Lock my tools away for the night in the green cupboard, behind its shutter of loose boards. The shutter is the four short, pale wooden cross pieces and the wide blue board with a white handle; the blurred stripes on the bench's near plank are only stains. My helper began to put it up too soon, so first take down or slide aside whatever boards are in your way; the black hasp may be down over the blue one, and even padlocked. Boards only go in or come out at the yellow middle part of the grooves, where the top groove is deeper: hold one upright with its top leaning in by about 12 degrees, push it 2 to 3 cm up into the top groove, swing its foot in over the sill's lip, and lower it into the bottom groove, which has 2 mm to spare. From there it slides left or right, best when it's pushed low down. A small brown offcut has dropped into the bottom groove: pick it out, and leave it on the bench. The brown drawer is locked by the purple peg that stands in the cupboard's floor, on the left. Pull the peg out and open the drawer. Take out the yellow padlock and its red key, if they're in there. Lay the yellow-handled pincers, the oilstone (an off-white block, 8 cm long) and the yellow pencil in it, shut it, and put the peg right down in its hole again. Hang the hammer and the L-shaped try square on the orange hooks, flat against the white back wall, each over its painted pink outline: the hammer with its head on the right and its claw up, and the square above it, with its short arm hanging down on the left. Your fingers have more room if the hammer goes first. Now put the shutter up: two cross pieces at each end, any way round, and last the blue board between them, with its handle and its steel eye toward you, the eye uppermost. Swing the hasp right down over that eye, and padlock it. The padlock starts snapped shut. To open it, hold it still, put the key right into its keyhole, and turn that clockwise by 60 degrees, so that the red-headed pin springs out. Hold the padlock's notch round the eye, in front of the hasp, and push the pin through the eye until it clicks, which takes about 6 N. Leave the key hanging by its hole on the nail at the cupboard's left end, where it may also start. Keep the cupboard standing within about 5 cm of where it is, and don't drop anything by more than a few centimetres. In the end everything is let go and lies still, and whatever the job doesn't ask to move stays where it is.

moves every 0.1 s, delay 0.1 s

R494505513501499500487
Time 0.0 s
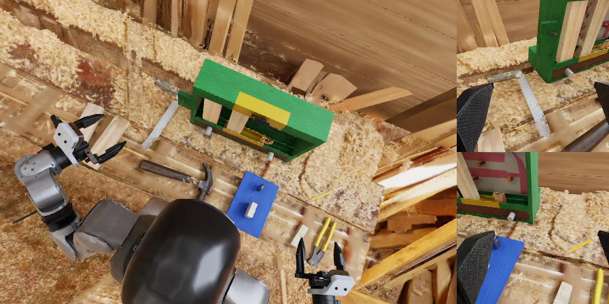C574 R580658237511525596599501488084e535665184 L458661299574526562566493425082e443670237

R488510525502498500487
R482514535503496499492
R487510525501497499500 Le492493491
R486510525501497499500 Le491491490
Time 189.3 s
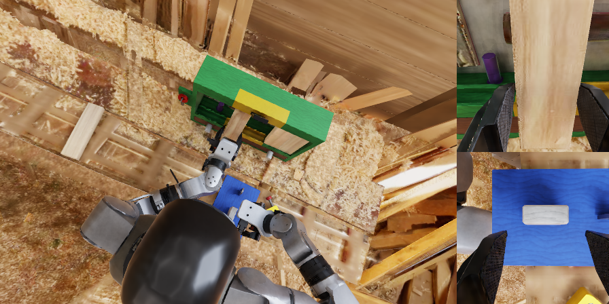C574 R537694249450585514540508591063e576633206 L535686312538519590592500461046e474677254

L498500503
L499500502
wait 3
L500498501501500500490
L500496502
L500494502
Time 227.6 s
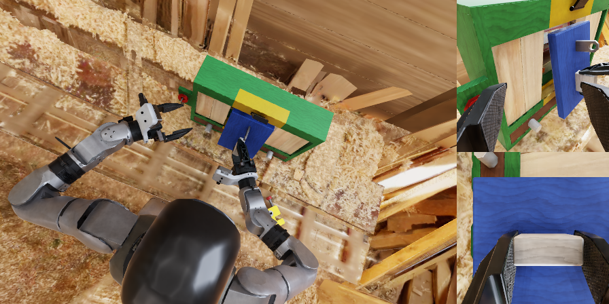C574 R535686302481522596507403524044e567656223 L499659309591516537538498408060e427650259

R503502504
R503501505500501500490
R503500507
R503500508501501500490
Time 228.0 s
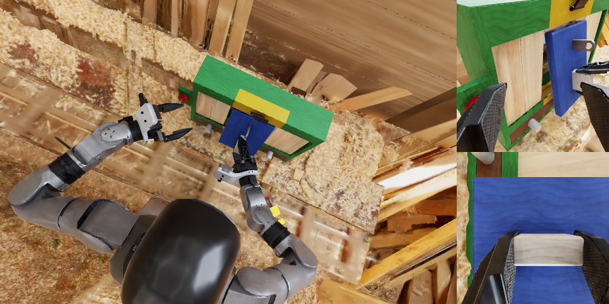C574 R535686304481522596507403523044e567657224 L499659309591516537538498408060e427650259

R504501505
R503501503
R502501501
R502501501
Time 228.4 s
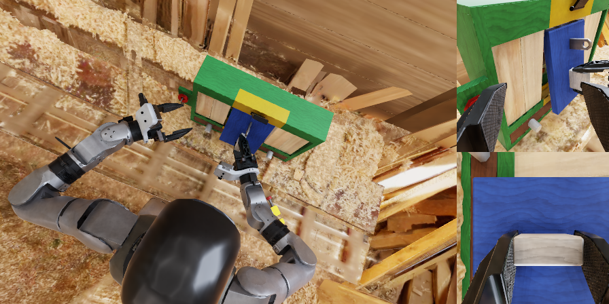C574 R536687305482521596507403522044e567657225 L499659309591516537538498408060e427650259

hold
hold
hold
hold
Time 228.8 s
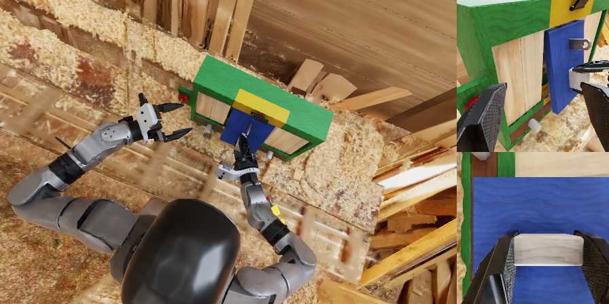C574 R536687305482521596507403523044e567657225 L499659309591516537538498408060e427650259

hold
hold
R500496501 L512490496501503495500
R500492502 L523480493502507490500
R500493502 L522481492501507491500
